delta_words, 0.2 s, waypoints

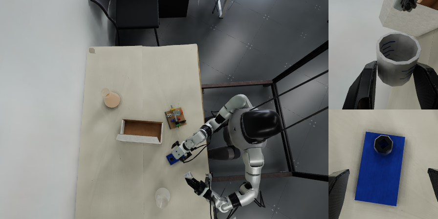R 74 1078 12, -46 81 -37, -59 3 80, 79. L 117 970 -110, -80 0 60, 17 96 23, 34. Camera 1143, 0 97 25, 100 0 0

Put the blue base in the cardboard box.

R left 2 down 1 near 14 tipaway 2 cw 5 open 1 L right 1 up 4 near 4 tipnear 4 tipleft 5 close 14
